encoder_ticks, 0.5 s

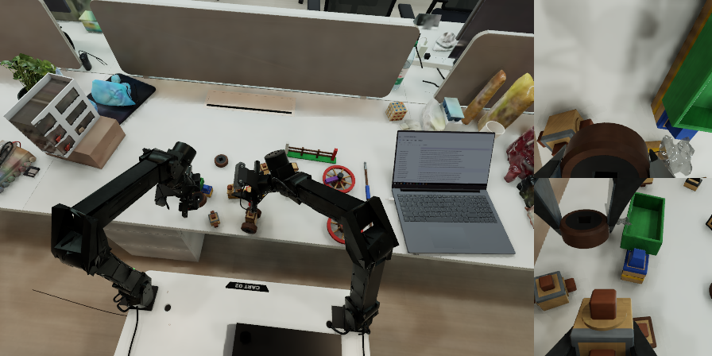R joints 37 109 72 -5 -40 -41, 323 77 106, 4 86 -52, 99 3 12, 31. L joints -16 90 67 -57 9 -114, 292 197 81, 9 -20 -98, 99 13 7, 51. Camera -101 -41 888, 52 3 -85, 9 -100 2
2467,3288,2864,1990,1588,1581,31,1869,3071,2809,1396,2153,755,51

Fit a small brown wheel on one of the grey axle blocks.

2462,3291,2870,1967,1567,1559,0,1823,3080,2955,1373,2320,714,9
